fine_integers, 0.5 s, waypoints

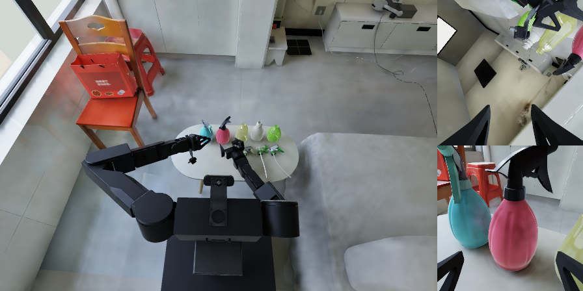R 537 -51 91, 90 41 -14, 42 -91 0, 99. L 430 64 300, 41 -88 -25, 59 47 -66, 44. Camera -168 -9 1261, 50 1 -86, 1 -100 -1
53667,-5092,9132,-21316,-4652,-18464,9894,42967,6414,29989,3848,20001,-12746,4395

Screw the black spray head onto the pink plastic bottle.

done
